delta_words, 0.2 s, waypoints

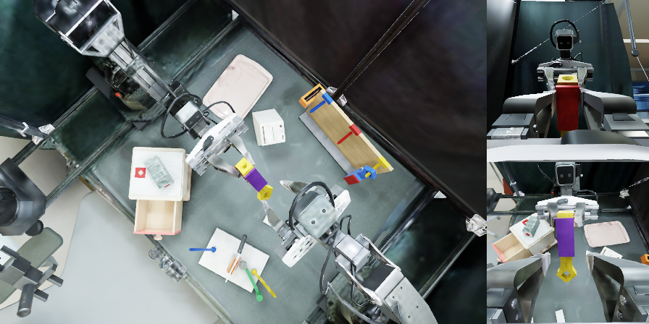R 62 513 13, -59 56 58, 70 1 71, 42. L 4 536 66, 57 -58 -58, -71 0 -71, 24. Camera 885, 0 99 14, 100 0 0

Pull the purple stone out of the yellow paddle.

R left 3 away 3 tipaway 0 open 1 L right 0 tipaway 0 close 24
